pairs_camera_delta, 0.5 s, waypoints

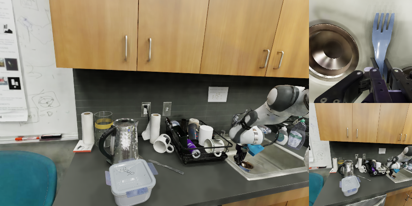R 588 432 1048, -3 97 26, -83 12 -54, 14. Camera 670, 6 -96 -26

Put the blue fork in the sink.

position x=-2 y=-1 z=+0 rotation rx=-0.1 ry=-0.4 rz=+1.2 grip=-14
